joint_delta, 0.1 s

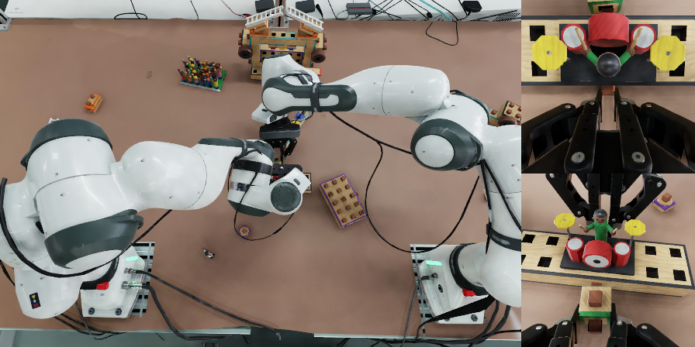R joints 30 60 26 -69 3 99 -138, 338 14 34, -62 -3 -78, -9 100 3, 32. L joints -70 26 2 -128 33 155 -99, 219 9 27, 26 0 -97, 0 -100 0, 14. Camera -49 58 1044, 33 1 -95, 1 -100 -1

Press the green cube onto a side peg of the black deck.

R495493499476497508493469 L500500500500500500500487
